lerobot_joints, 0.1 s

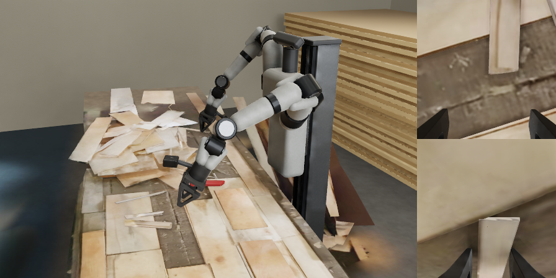R joints -86 107 -116 -108 -66 -17 -22, 171 -475 14, 27 -23 -94, 64 77 0, 25. L joints 33 139 39 -98 106 32 -27, 539 371 107, 45 -22 -87, -43 -90 0, 53. Camera 919 1637 781, -32 -88 -34, -94 34 0
{"right_j1.pos": -85.6, "right_j2.pos": 106.6, "right_j3.pos": -116.4, "right_j4.pos": -107.6, "right_j5.pos": -66.1, "right_j6.pos": -16.9, "right_j7.pos": -21.6, "right_grip.pos": 28, "left_j1.pos": 33.1, "left_j2.pos": 139.0, "left_j3.pos": 38.8, "left_j4.pos": -97.6, "left_j5.pos": 106.2, "left_j6.pos": 32.4, "left_j7.pos": -26.5, "left_grip.pos": 59}

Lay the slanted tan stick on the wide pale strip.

{"right_j1.pos": -86.1, "right_j2.pos": 106.8, "right_j3.pos": -115.2, "right_j4.pos": -108.0, "right_j5.pos": -64.9, "right_j6.pos": -19.5, "right_j7.pos": -22.8, "right_grip.pos": 10, "left_j1.pos": 33.1, "left_j2.pos": 139.0, "left_j3.pos": 38.8, "left_j4.pos": -97.6, "left_j5.pos": 106.2, "left_j6.pos": 32.4, "left_j7.pos": -26.5, "left_grip.pos": 60}
